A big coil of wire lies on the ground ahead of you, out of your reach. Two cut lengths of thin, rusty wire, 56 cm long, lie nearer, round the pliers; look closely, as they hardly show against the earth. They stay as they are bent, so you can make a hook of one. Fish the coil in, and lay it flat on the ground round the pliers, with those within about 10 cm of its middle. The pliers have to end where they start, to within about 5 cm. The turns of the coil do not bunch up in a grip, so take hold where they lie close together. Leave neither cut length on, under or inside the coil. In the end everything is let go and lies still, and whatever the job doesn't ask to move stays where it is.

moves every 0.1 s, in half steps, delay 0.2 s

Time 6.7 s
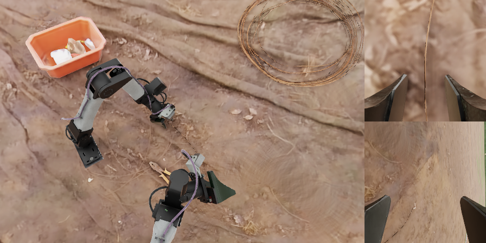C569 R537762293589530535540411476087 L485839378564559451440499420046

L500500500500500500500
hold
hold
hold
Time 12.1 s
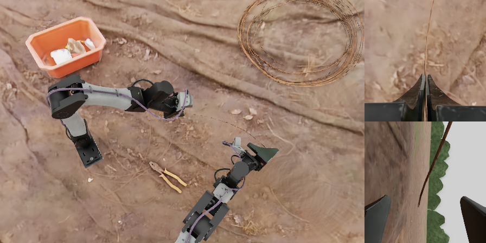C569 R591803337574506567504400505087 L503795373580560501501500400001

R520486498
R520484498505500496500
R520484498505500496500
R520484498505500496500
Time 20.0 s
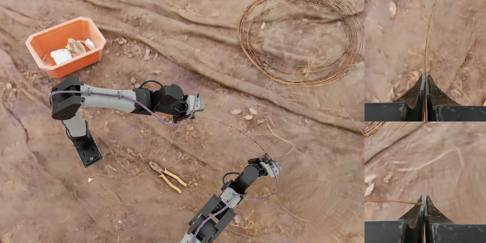C569 R591820338573515567558537428000 L513782365583556501499504400001

R500392523542496504500 L492526493494494510500
R503392523538496502500 L492526493494496510500
R504392521537496501500 L491526495494496510500
R503392523538496500500 L491526495494496510500
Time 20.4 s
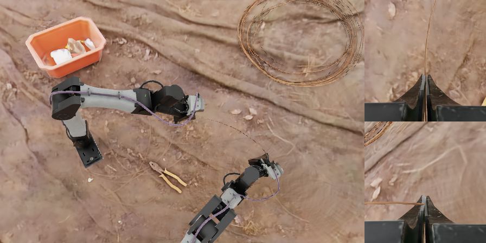C569 R591820338573515567555544429000 L513781364583556501499503400001

R501394522534496497500 L492526498494496510500
R501404522532496498500 L492524498495496509500
R496422521525496497500 L491522499498498508500
R489448522520494498500 L491516499499498506500
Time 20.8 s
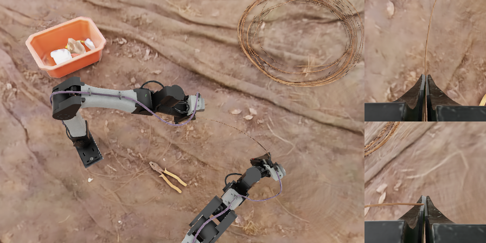C569 R592815338574512566554549431000 L514782364582557501500501400001

R486474519513494498500 L497508498
R485494517504494500500
R486504515
R487508513 L504496498
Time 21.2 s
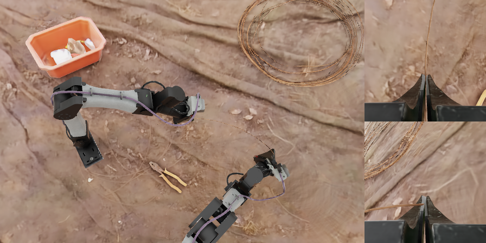C569 R594806339574504567554555437000 L512785364580560501502500400001

R488508512 L504496498
R488508512 L504496498
R488508512497496501535 L504496498
R489508510497496501535 L505496499
R494510506496498500526 L504494500
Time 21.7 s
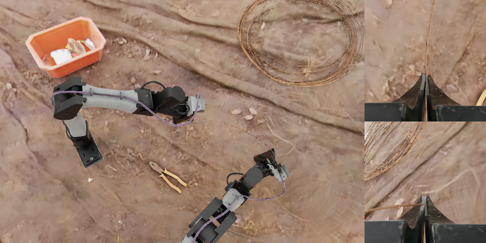C569 R593806339574503567554556438005 L512785364579561502502500400001

R512514488494504499500 L506490501501502494500
R512514488494504499500 L506490501501502494500
R512514488494504499500 L506490501501502494500
R512514488494504499500 L506490501501502494500
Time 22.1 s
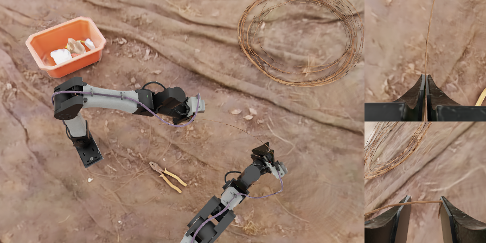C569 R590805342572502570556557441036 L512786364579562502502500400001

R490512470494504499500 L506488501501502494500
R471512452496504500500 L506488501
R452510429495504501500 L506488501
R452500417498506499500 L500494500
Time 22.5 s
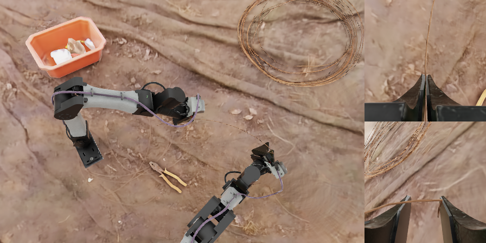C569 R589806341571503570557556440036 L512786364580561502502500400001

R460492408499510497500 L496500500
R482494426499512497500 L494500499
R495490420499512497500 L501506514501496503500
R504486409498512499500 L507510530500490500500
